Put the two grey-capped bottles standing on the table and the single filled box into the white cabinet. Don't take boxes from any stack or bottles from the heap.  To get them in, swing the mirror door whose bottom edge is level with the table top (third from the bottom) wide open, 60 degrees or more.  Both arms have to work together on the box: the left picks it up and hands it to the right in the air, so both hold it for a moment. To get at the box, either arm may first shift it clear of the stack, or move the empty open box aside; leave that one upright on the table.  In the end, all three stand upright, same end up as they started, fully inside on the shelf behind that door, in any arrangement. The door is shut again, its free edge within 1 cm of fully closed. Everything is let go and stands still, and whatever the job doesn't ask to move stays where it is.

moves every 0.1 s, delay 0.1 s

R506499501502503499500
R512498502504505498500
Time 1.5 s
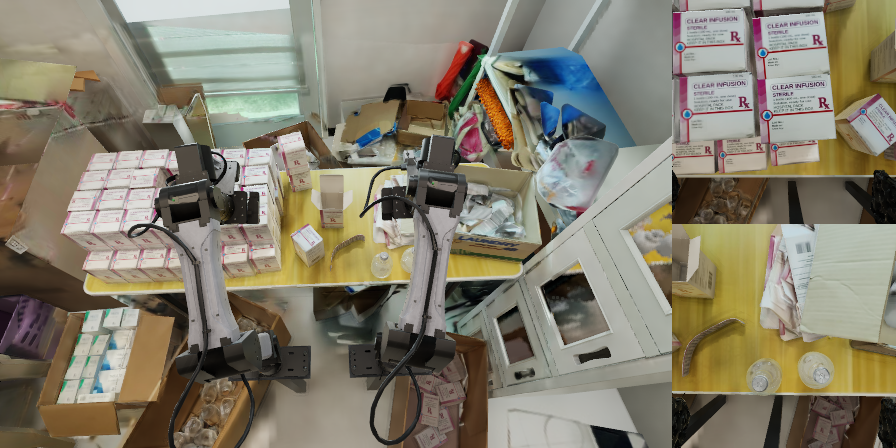C560 R539667358497589546600502502094 L441664355498587550600502501094

R527496500508511496491
R539492497512517494491
R553488491517523492485
R562484487520527490489
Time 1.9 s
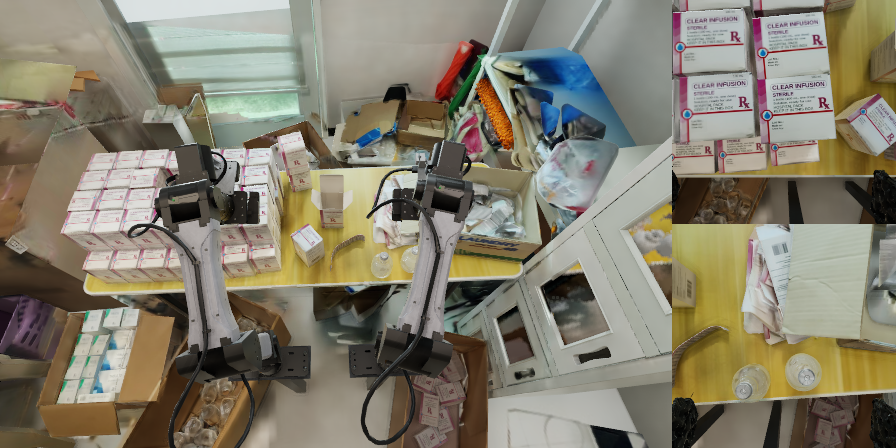C560 R547669357503587549600501491084 L441664355498587550600502501094

R569484485520530489483
R571484486520531488488
R571486484520531487483
R570486480520532486489
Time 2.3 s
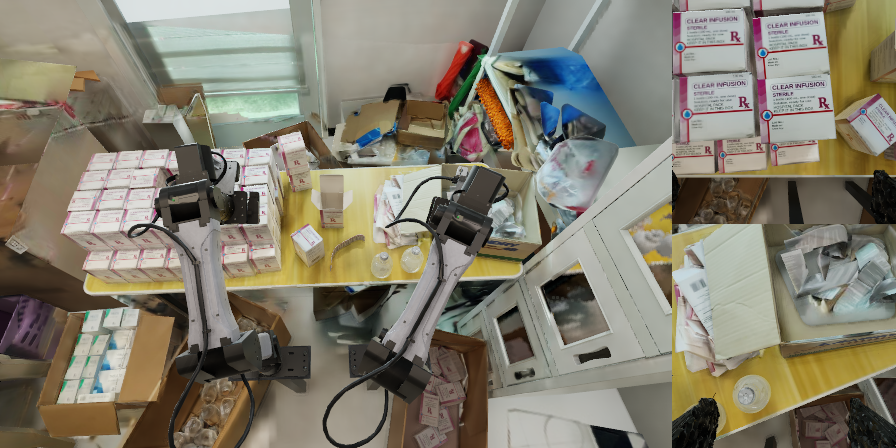C560 R567669351525578557592498462063 L441664355498587550600502501094

R568486473520532484483
R567485468520532482488
R564488459519531480484
R562490454518530478489
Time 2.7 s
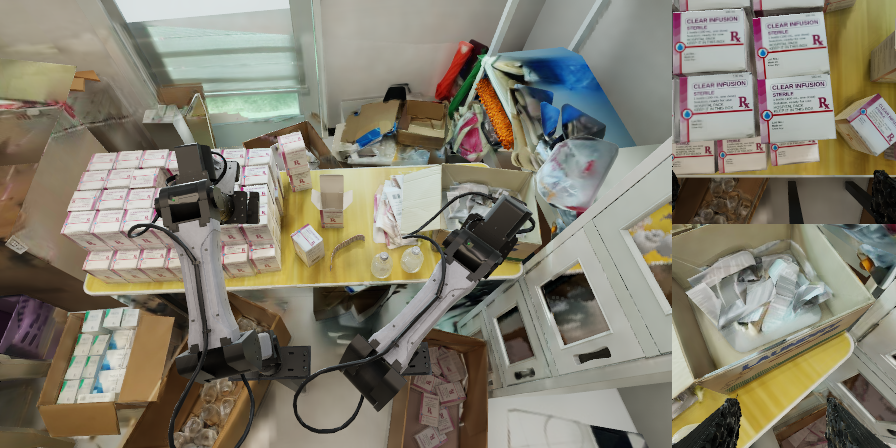C560 R586673342550567554575498434042 L441664355498587550600502501094

R556493447516528477486
R551494443514527476491
R544495439512525475487
R539494438511522473491
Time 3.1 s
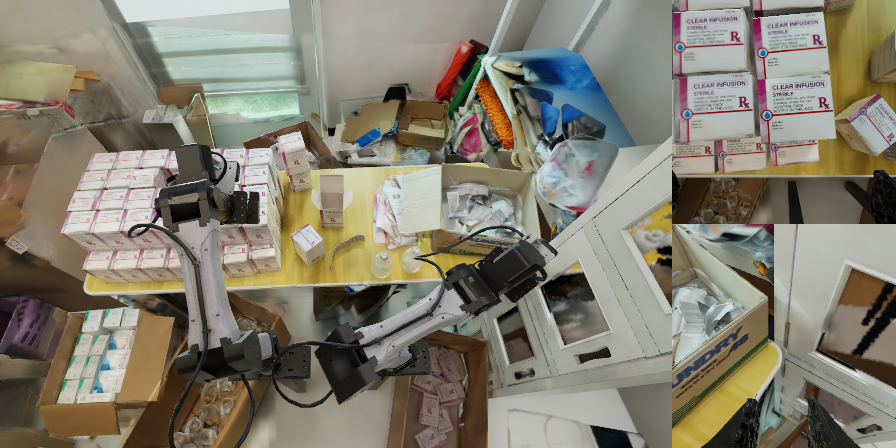C560 R603682323573555540550497413024 L441664355498587550600502501094

R536495436510521473488
R533494438508520473492
R529493445506517475493
R526492451505515477500
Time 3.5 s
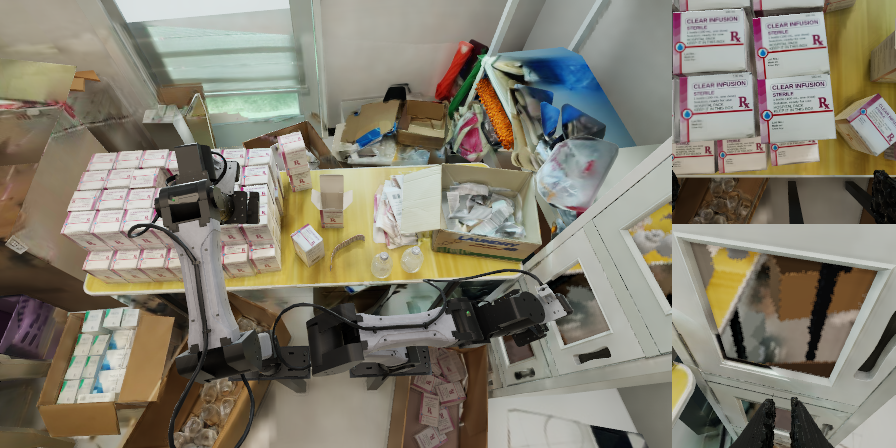C560 R613692300589542520523497403010 L441664355498587550600502501094

R522494461504512482500
R518496468504510486500
R512495479503506489495
R508496486502504492495
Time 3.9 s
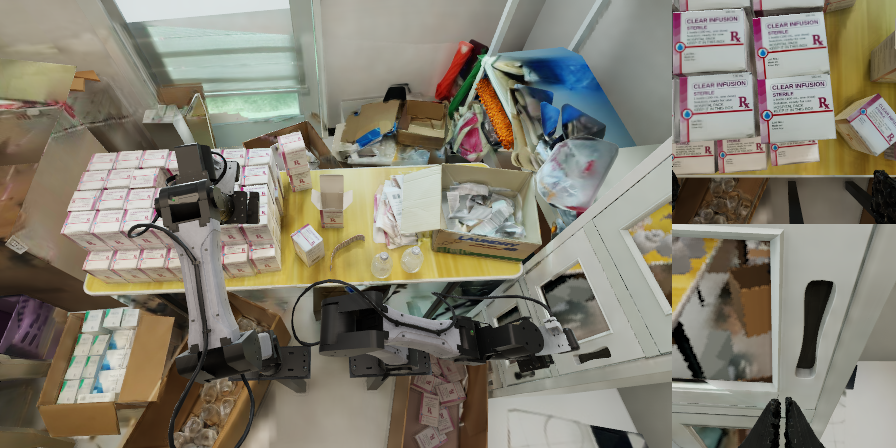C560 R618699286594535506507498400003 L441664355498587550600502501094

R505492494502502493500
R505488498502500494500
R504487498501500494500
R504488498501500494500
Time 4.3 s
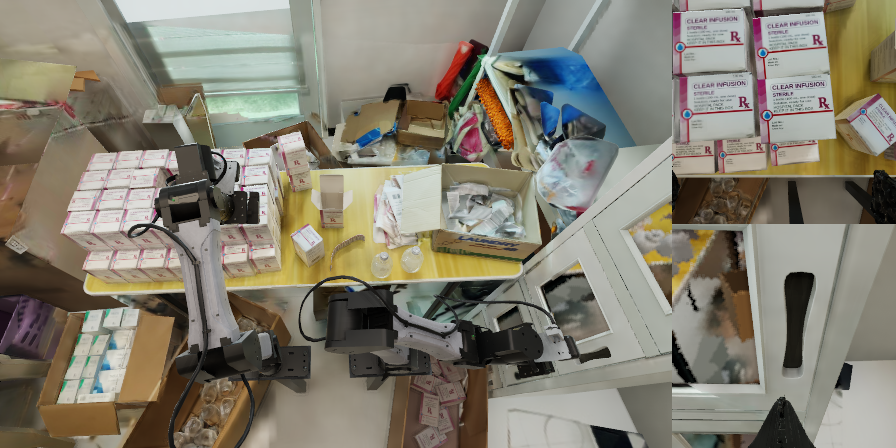C560 R619701284594534504505499400000 L441664355498587550600502501094

R504488499501500494500
R503488499501500495500
R503489499501500495500
R503489499501500495500
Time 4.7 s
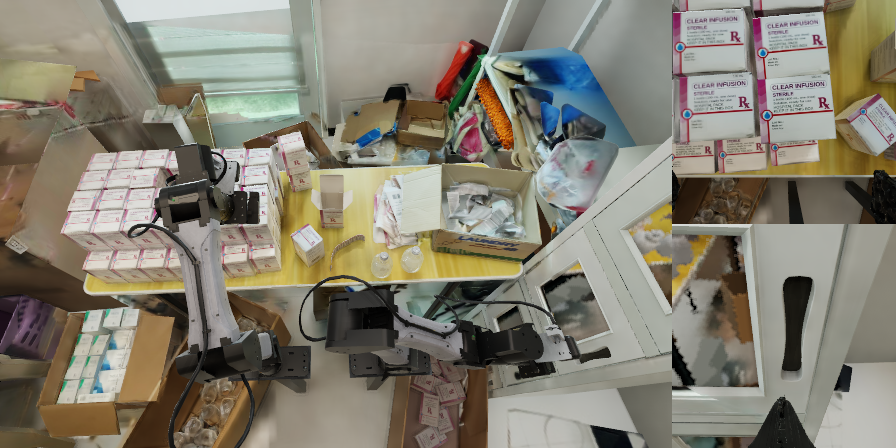C560 R619700284594533504505499400000 L441664355498587550600502501094

R503490499501500495500
R503489499501500495500
R503490499501500496500
R502490499501500496500
R502490499501500496500
R502490499501500496500
R502490499501500496500
R502490499501500496500
R502490500501500496500
R502490500501500496500
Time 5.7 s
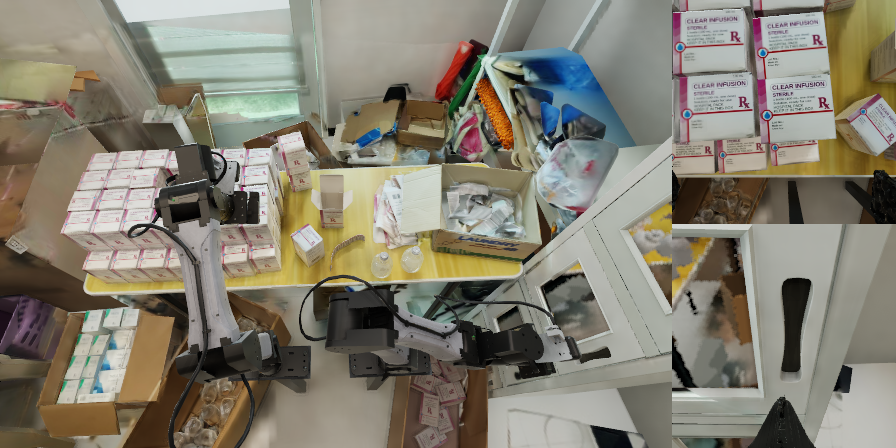C560 R619700284595532504504499400000 L441664355498587550600502501094

R502492500501500496500
R502493500500500497500
R501494500
R501495500
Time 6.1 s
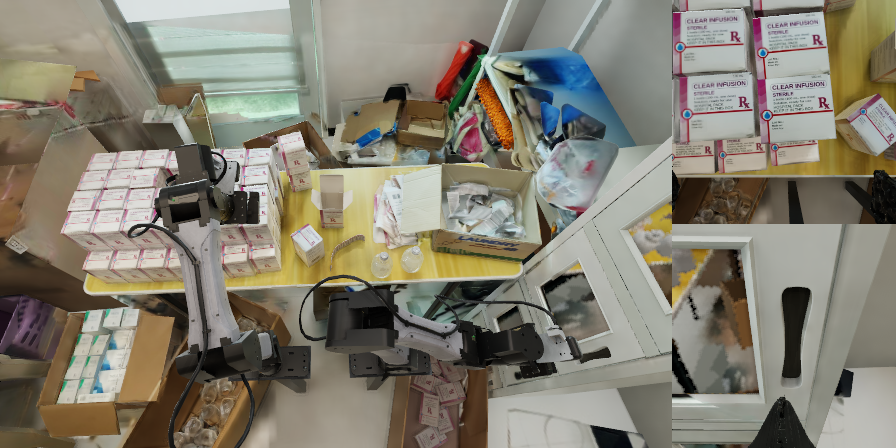C560 R620699284595530504504500400000 L441664355498587550600502501094

R501495500
R501495500
R501495500
R507488500500500494500
R512481499499499490500
R523483498499499487500
R531486497499499486500
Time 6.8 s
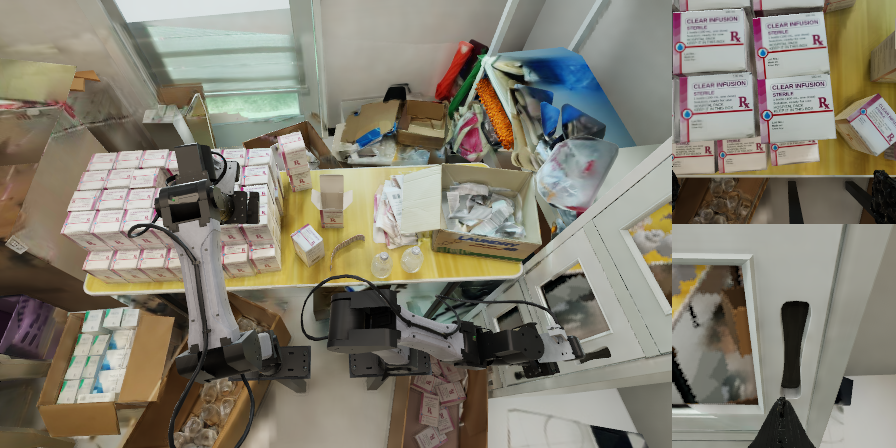C560 R621697284596526504505500400000 L441664355498587550600502501094

R537494495500499488500
R538494495500499488500
R537490495500500490500
R534489497500500492500
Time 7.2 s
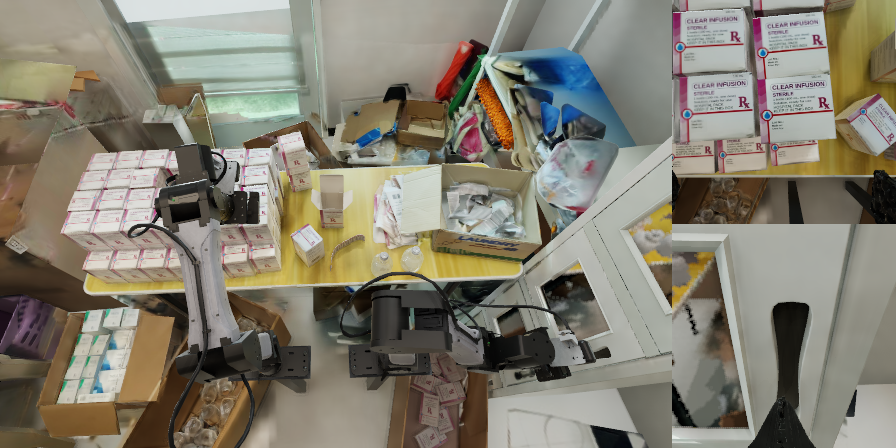C560 R631703283597524505505500400000 L441664355498587550600502501094

R531488498500500494500
R529491500500500497500
R524494501500500498514
R520496501500500499506
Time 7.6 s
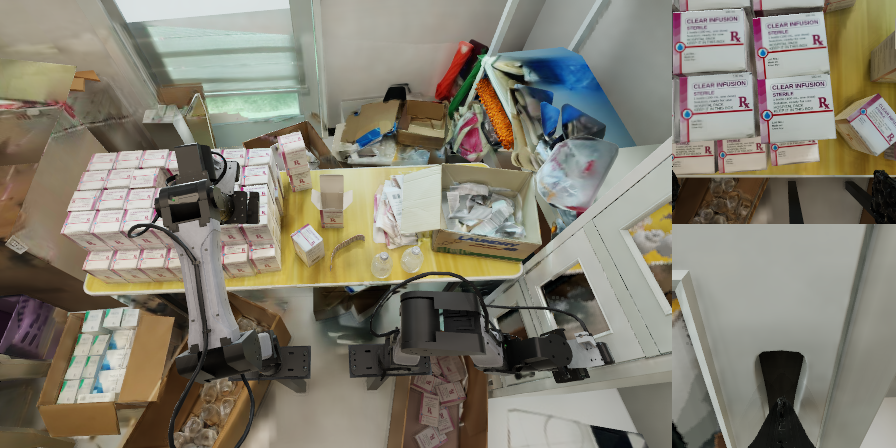C560 R640702282598520505505500400001 L441664355498587550600502501094

R516498501
R515499502
R511498503500500499507
R508500503500500500507
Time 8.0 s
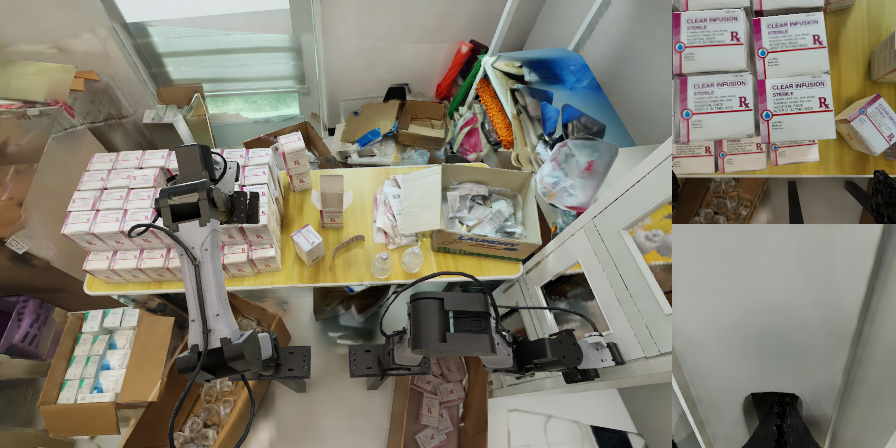C560 R643701282598519505505500400004 L441664355498587550600502501094

R507500503500500500505
R507500501
R507500501
R507500501
R507500501500501500505
R507500501500501500505
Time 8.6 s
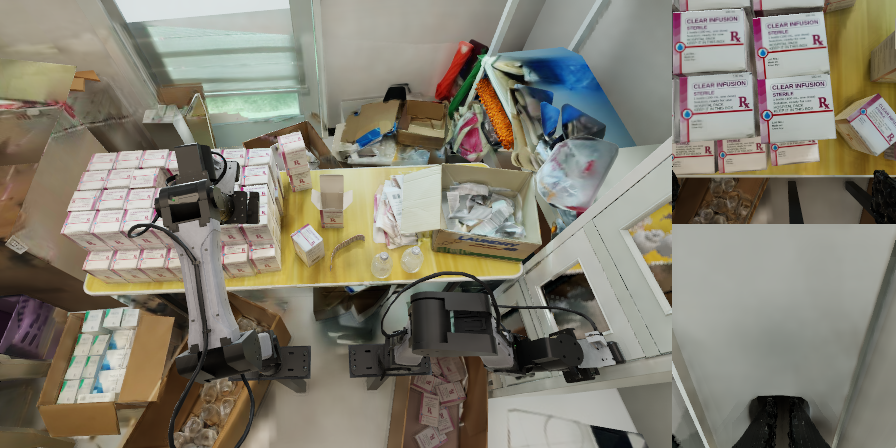C560 R644701283598519507507500400010 L441664355498587550600502501094

R507500500
R507500499
R507500499
R507500499
R507500499500502500505
R507500499500502500505
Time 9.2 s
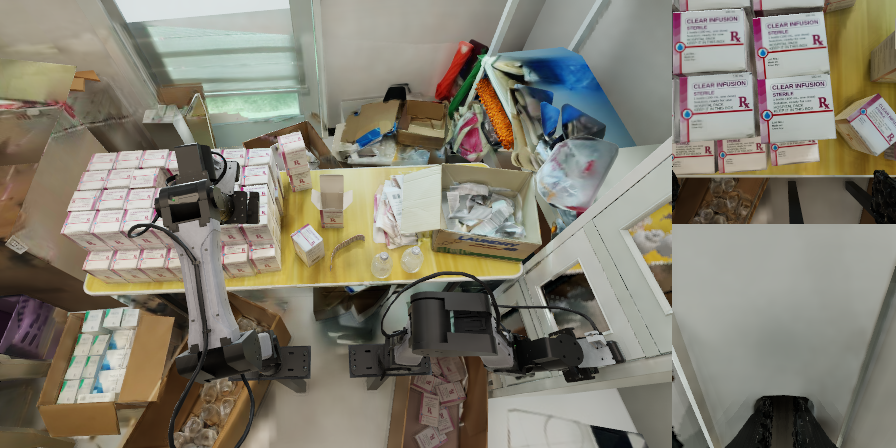C560 R643701283598519507507501400014 L441664355498587550600502501094

R507500499
R507500500
R507500500
R507500500
R507500500500502500506
R507500500500502500506
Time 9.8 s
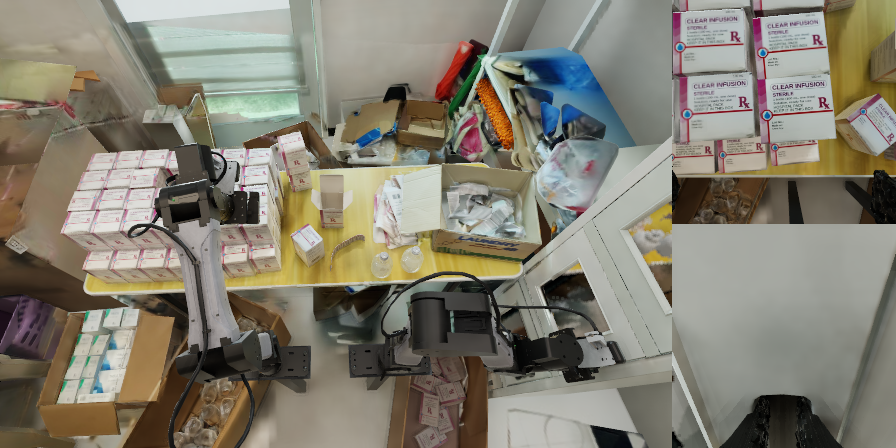C560 R643701283598519507507501400016 L441664355498587550600502501094

R507500500500502500506
R507500500500502500506
R507500499500502500506
R507500499500502500509
R507500500500502500509
R507500499500502500508
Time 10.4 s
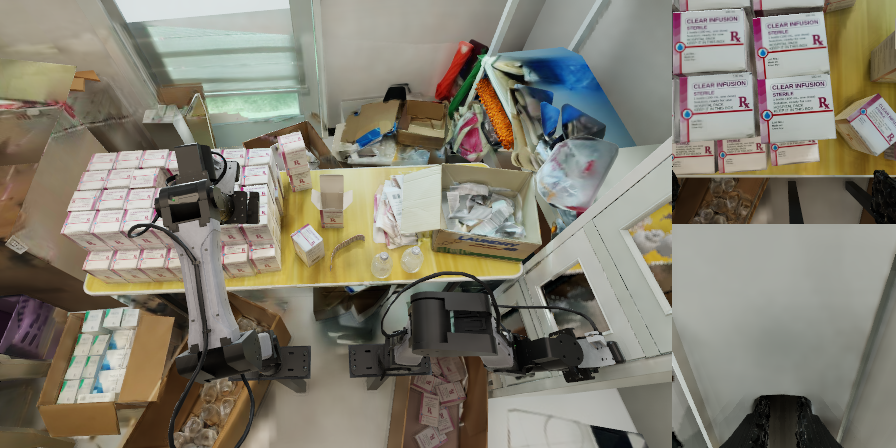C560 R643701283598519507507501400016 L441664355498587550600502501094

R507500499500502500508
R507500500500502500508
R507500500500502500508
R507500500500502500508
R507500499500502500508
R507500499500502500508
R507500499500502500508
R507500499500502500508
R507500500500502500508
R507500500500502500508
R504501497500504500508
R501502495500506501508
R493504492500510503508
R485506489500514504508
R472509486499520507508
R460512483499524509507
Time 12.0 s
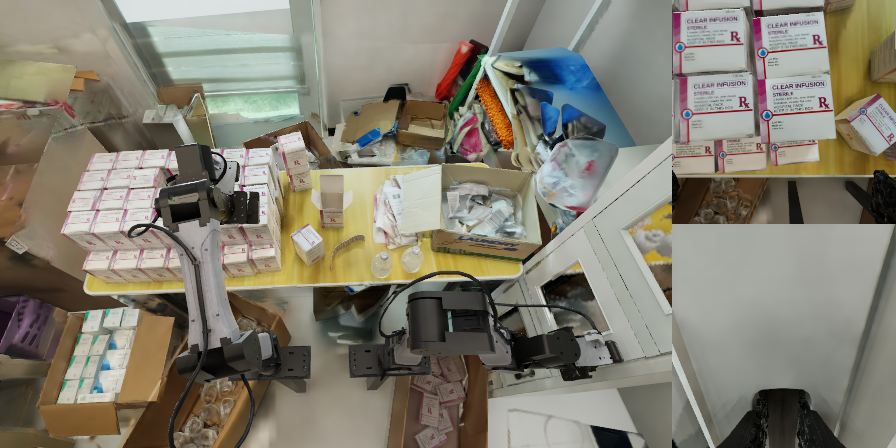C560 R642701282598520502502501400018 L441664355498587550600502501094

R448513483499528511507
R442515483499531512507
R440514486499532511507
R440514487498532511507
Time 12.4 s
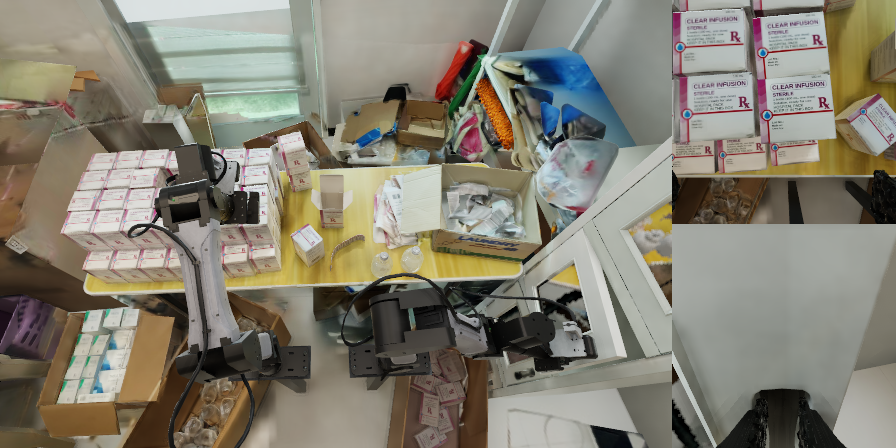C560 R629701283595525483483501402018 L441664355498587550600502501094

R443512491498530509507
R446509494498527508507
R455507498498522506507
R463504502498517505507
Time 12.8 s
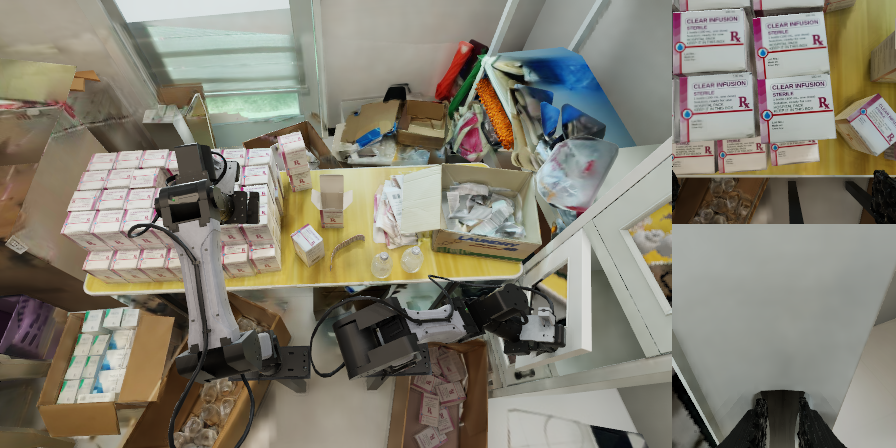C560 R615701286589530465463500407018 L441664355498587550600502501094

R476501504499510504506
R486499506499504503506
R492500503499502503506
R494499502499501502506
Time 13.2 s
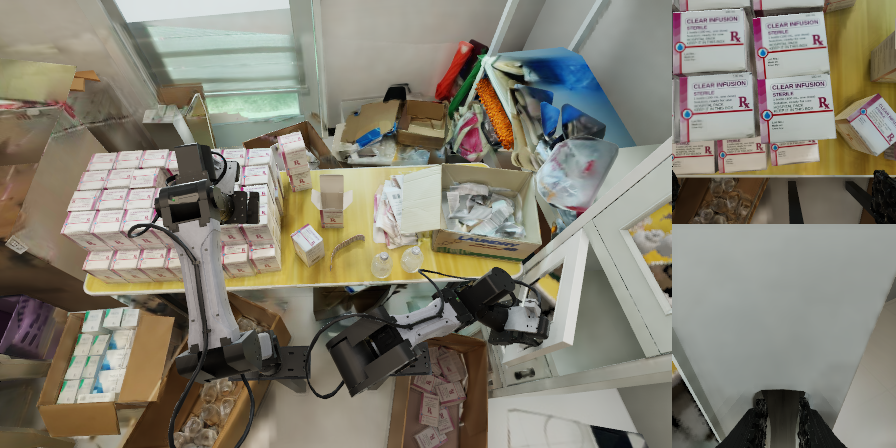C560 R609701289585531458456501410018 L441664355498587550600502501094

R496499501499500502506
R496499501499500502506
R496499501499500502506
R496499501499500502506
R496499501499500502506
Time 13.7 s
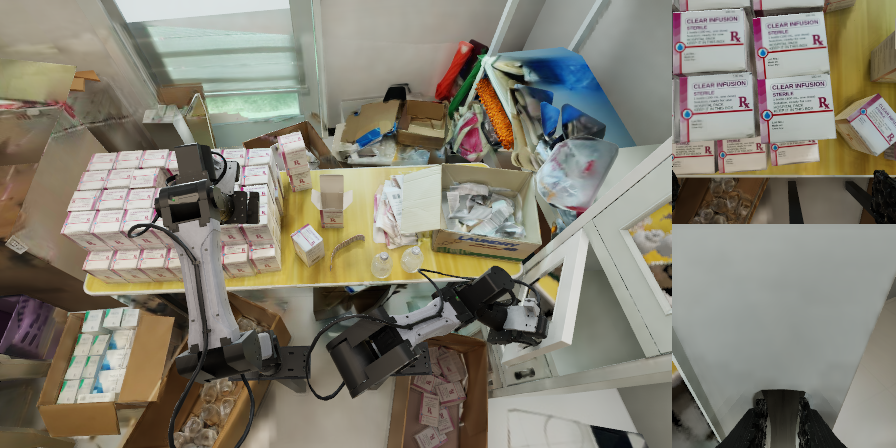C560 R609701289585531458455501411018 L441664355498587550600502501094

R497499501499500502506
R497499501499500502506
R497499501499500502506
R497499501499500502506
R497499501498500502506
R497499500498499502506
R498499500498499502506
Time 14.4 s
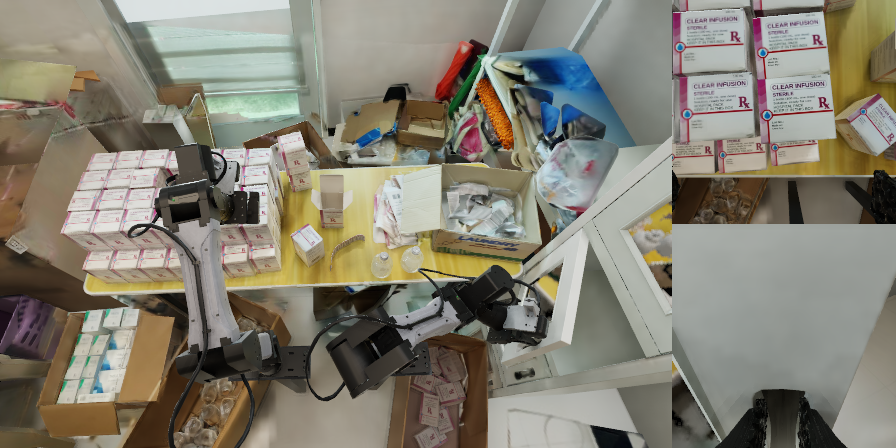C560 R609701289585532457455501411019 L441664355498587550600502501094

R498499500499499501506
R498499500499499501506
R498499500499499501506
R499499500499500501506
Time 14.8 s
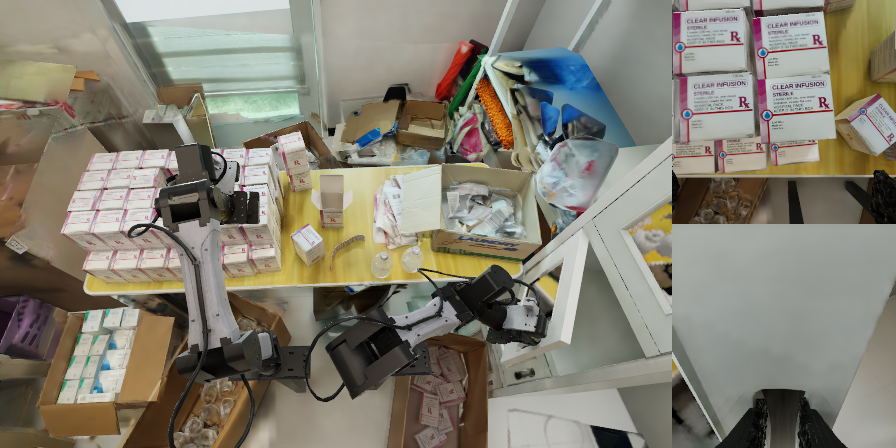C560 R609701289585532457455500411019 L441664355498587550600502501094

R499499499499500501506
R499499499499500501506
R499499499499500501506
hold
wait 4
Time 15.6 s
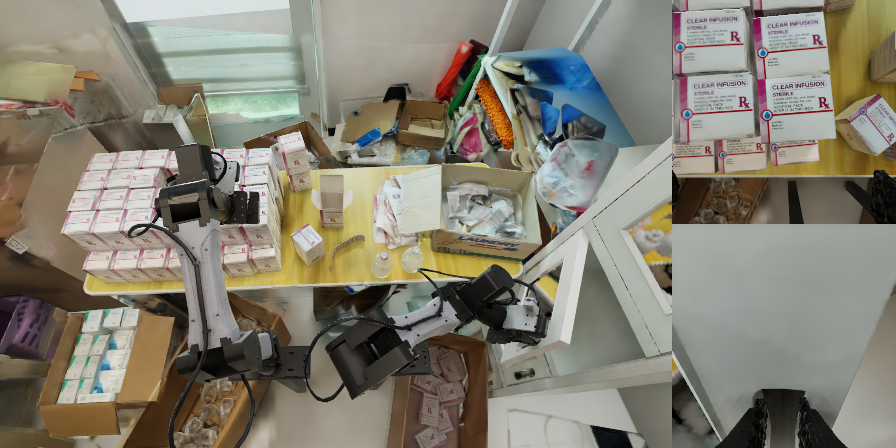C560 R608701289585532457455500411019 L441664355498587550600502501094

R493506502499497506500
R486512504498495511500
R476515514500485517500
R468517523501477522500
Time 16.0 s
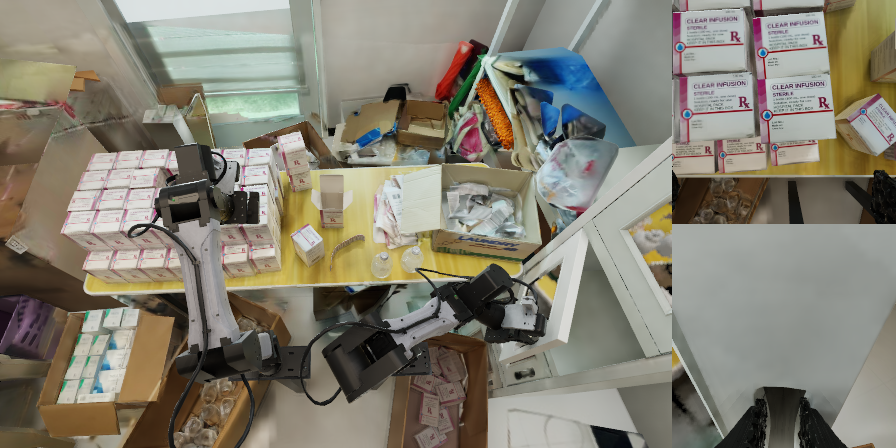C560 R606701290585536460458498409019 L441664355498587550600502501094

R468508522503466522496
R471499519504459520500
R478491506503460515500
R483489503502461512500
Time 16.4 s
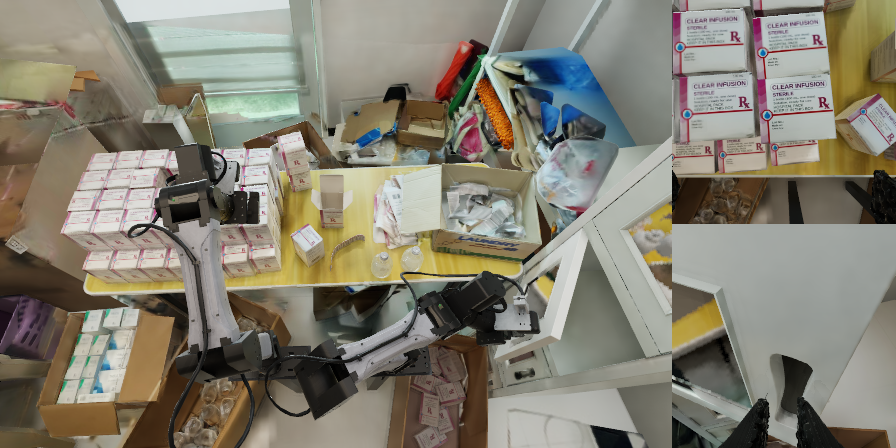C560 R598697293587547486484501401017 L441664355498587550600502501094

R492488501500463509500
R498486500499463506500
R520486490498465506500
R540488481498466507500
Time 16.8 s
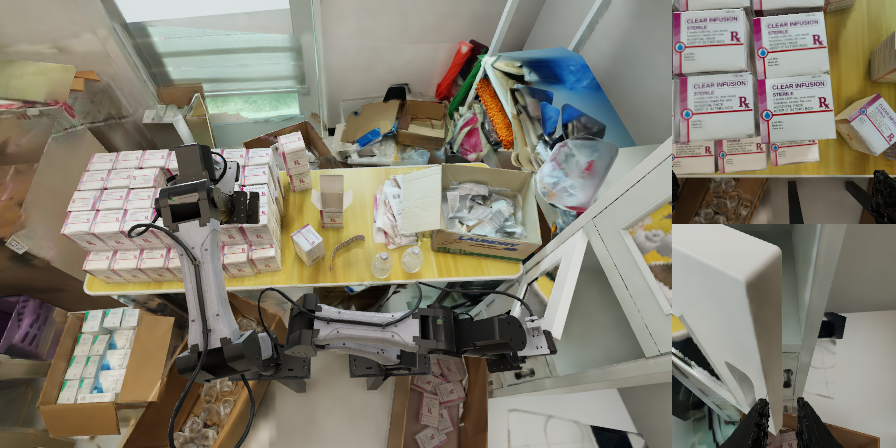C560 R597689283585553503503500400017 L441664355498587550600502501094

R545497496499469508500
R538502513500473507500
R507503542501475504500
R487502555502478503500
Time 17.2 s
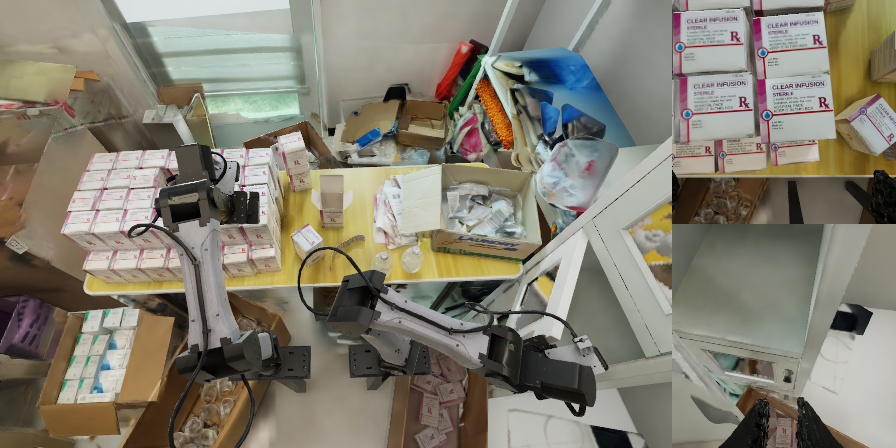C560 R610688279575563520526501403017 L441664355498587550600502501094

R464507553502483504500
R450509560504482504500
R449508566507484502500
R455507564507487501500
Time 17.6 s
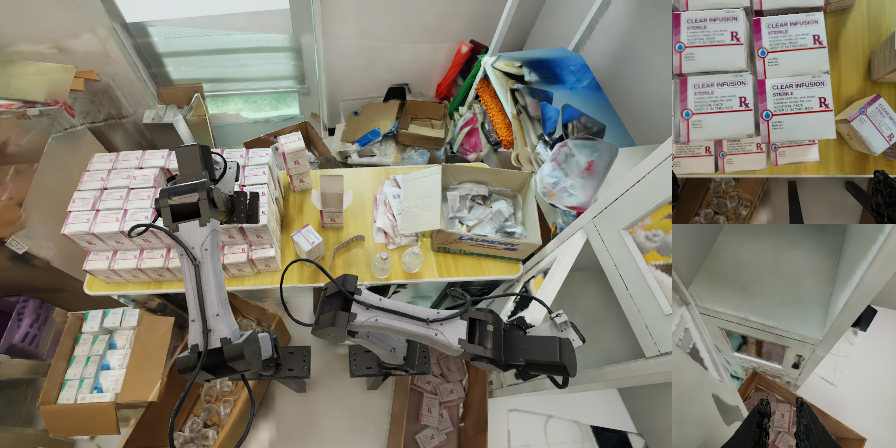C560 R600687289572566523534495406015 L441664355498587550600502501094

R463509553506495502500
R470512539504502503500
R479514531503505504500
R486514525501506504500
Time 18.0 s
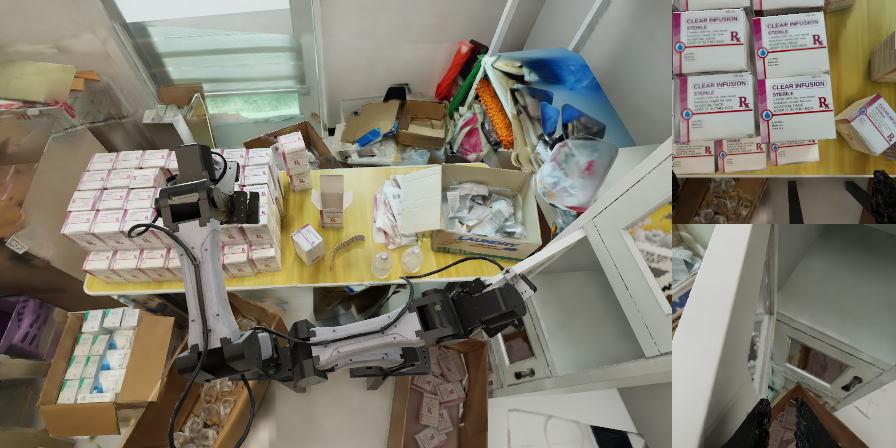C560 R585683311570559540551497414015 L441664355498587550600502501094

R491515520500506504500
R493515519500504503500
R495514514499502503500
R496514513499500503500
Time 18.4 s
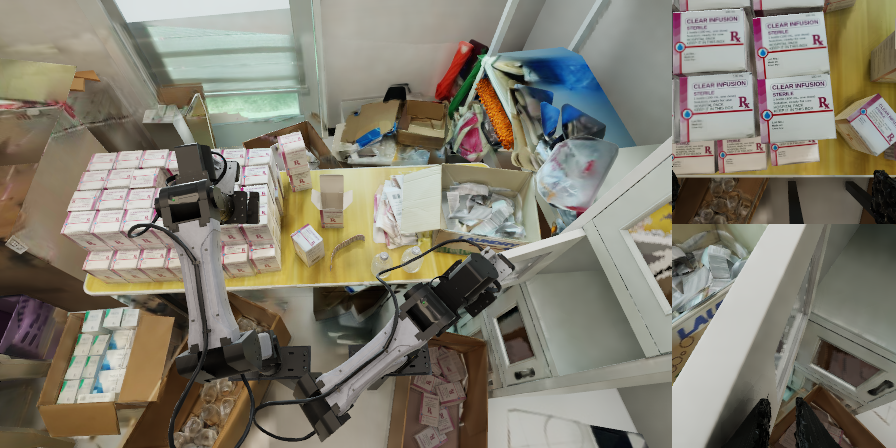C560 R579684321567560545556500417015 L441664355498587550600502501094

R501513506
R504513503498502502500
R506513499498503502500
R506512499498503502500
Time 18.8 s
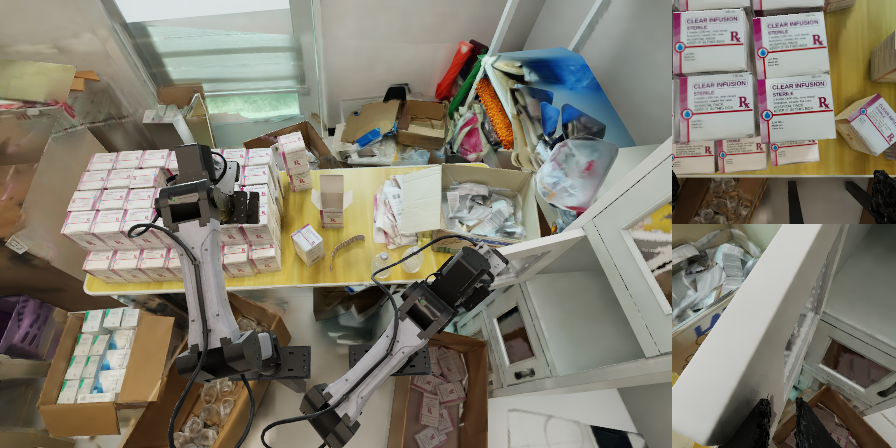C560 R577684323565560546558501418015 L441664355498587550600502501094

R505512500498503502500
R505512500498502502500
R505512499498502502500
R505512499498502502500
R505512500498502502500
R505512500498502502500
R505512500498502502500
R505512500498502502500
R505512500498502502500
R505512500498502502500
R505512500498502502500
R505512500498502502500
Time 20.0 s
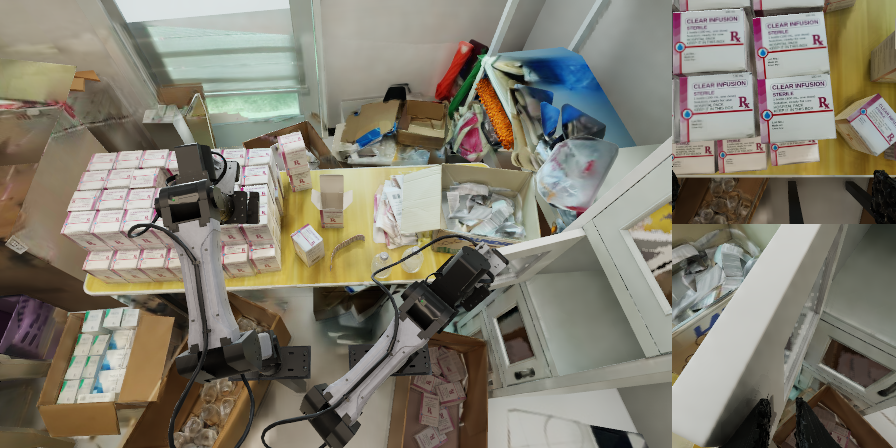C560 R577684323565560546557501418015 L441664355498587550600502501094

R505510500
R504505500
R504499500
R504497500
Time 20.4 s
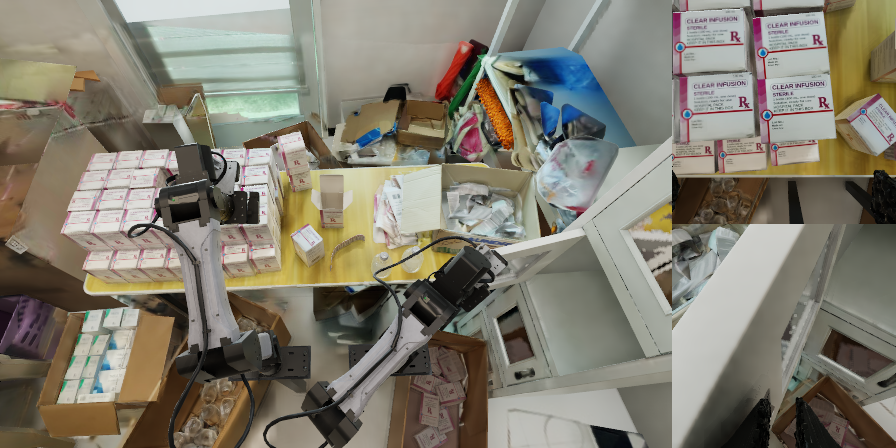C560 R577688323563564544557500418015 L441664355498587550600502501094

R503497500
R503497500
R504497500
R504497500
R503498500
R499496498500499500505
R494495496498498502505
R489481489498497503509
R484467484498496504507
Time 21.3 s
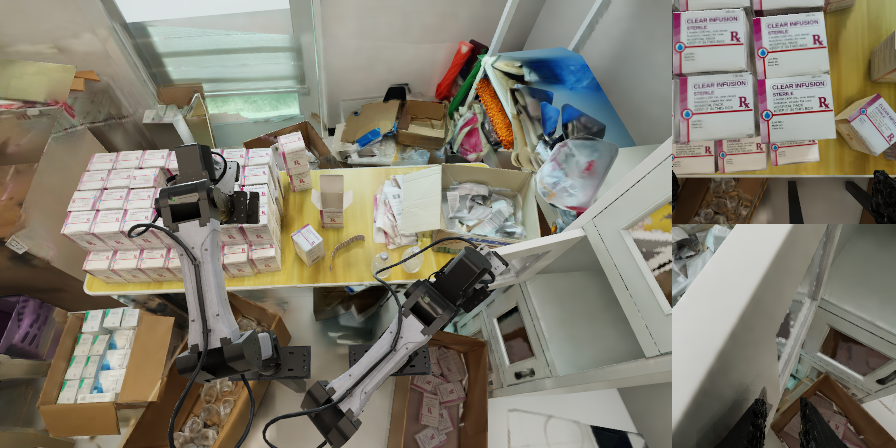C560 R577688322563565543556500417021 L441664355498587550600502501094

R483444491500494501518
R481433502500490501515
R474441525500480500525
R468453542500472500518
